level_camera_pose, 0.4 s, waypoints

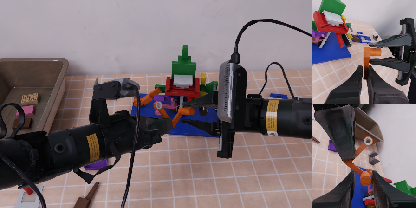R 53 361 315, -83 38 41, 10 -63 77, 23. L 5 369 295, 80 32 50, 58 -61 -54, 6. Camera 543, -2 73 68, 100 3 0
R513590329417538541510437577023 L501592324580532550558439446006

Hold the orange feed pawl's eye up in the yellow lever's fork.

R528583334425536555521434572023 L501592324580532550558439446000
